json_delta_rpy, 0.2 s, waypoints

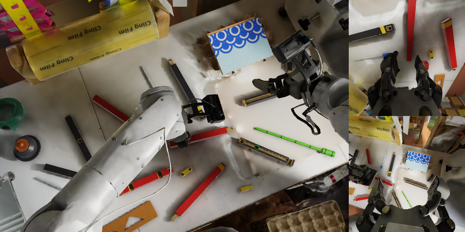R 458 -353 263, 80 20 -57, 24 -97 0, 121. L 436 -123 78, 2 -23 -97, -99 12 -5, 41. Camera 200 2 1063, 28 -12 -95, -39 -92 0

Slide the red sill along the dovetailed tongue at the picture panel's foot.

{"left": {"position": {"x": -14.4, "y": -27.8, "z": -19.0}, "rotation": {"roll": -1.6, "pitch": 2.8, "yaw": -1.6}, "grip": 0.33}}
